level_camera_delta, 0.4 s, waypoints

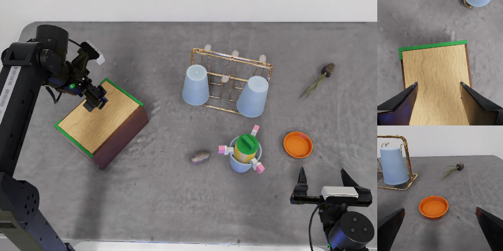R 310 744 232, 5 27 96, 100 2 -6, 94. L -251 666 423, 26 93 28, 71 2 -71, 56. Camera 864, -2 90 44, 100 3 0

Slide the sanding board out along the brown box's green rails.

R500500500 L427515532495487502501
